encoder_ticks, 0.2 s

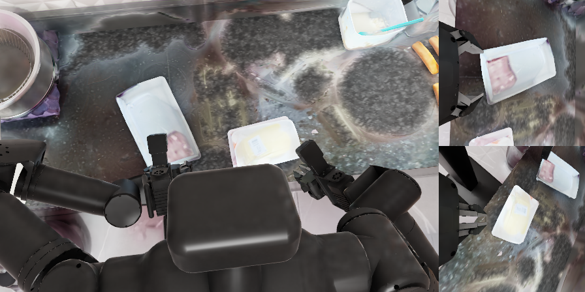R joints 45 -37 -15 -163 -43 85 -5, 186 -230 87, 36 21 -91, 55 -84 2, 15. L joints 106 131 43 -142 104 -28 79, 243 142 56, 42 3 -91, 3 -100 -1, 89. Camera 100 11 1014, 19 -2 -98, -10 -99 0
2562,1622,1874,197,1558,3019,1995,15,3249,3539,2532,433,3231,1730,2944,89

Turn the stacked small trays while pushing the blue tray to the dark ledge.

2505,1601,1881,223,1468,3063,1942,0,3298,3574,2544,442,3208,1680,2983,102
